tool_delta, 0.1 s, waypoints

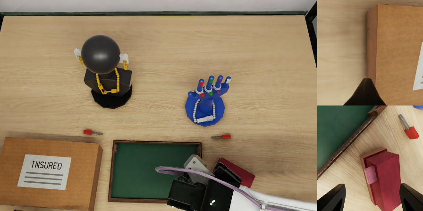R 163 793 133, 23 85 47, 58 -51 64, 60. L -460 762 171, 24 97 11, 97 -23 -7, 0. Camera 871, 1 92 40, 100 -1 0

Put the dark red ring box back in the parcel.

R484527504516501491509 L500500500500499500500
